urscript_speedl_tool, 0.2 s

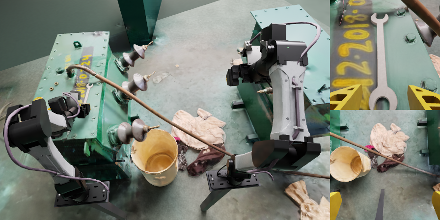R 284 527 492, -3 88 47, 100 -1 9, 94. L -444 802 584, 5 53 85, 100 1 -7, 47. Camera 836, -1 83 56, 100 2 0

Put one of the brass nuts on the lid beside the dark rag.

speedl(in_tool([0.000, 0.000, 0.000, 0.00, 0.00, 0.00]), a=5) # right
rq_move(0) # right
speedl(in_tool([-0.008, -0.002, 0.001, 0.01, -0.05, -0.01]), a=5) # left
rq_move(125) # left
